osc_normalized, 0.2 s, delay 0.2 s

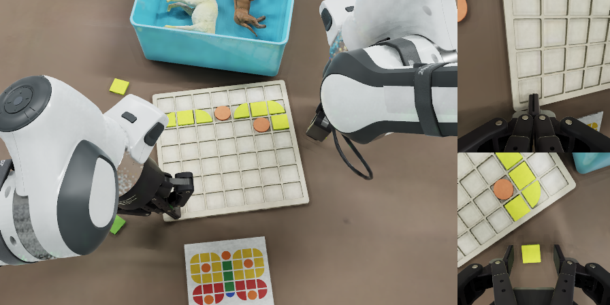R 494 -105 22, 2 19 -98, 92 -38 -5, 54. L 331 104 19, 7 -36 -93, 16 -92 37, 0. Camera -2 1 860, 46 3 -89, 7 -100 0

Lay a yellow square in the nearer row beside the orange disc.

[0.000, 0.000, -0.029, 0.000, 0.000, 0.000, -0.23, 0.000, 0.000, 0.000, 0.000, 0.000, 0.000, 0.99]
